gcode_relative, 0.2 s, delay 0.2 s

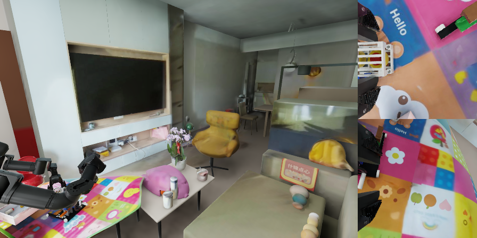R 515 -129 239, 35 38 -86, 27 -92 -29, 46. L 467 254 40, 0 0 -100, -90 44 0, 56. Camera -243 -1218 1021, 89 39 -24, 41 -91 0

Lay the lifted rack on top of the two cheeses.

T1 G91 G1 X0.0 Y0.0 Z0.0 A0.0 B0.0 C0.0 S46.0
T2 G91 G1 X-0.7 Y0.5 Z-4.6 A0.0 B0.0 C0.0 S14.5
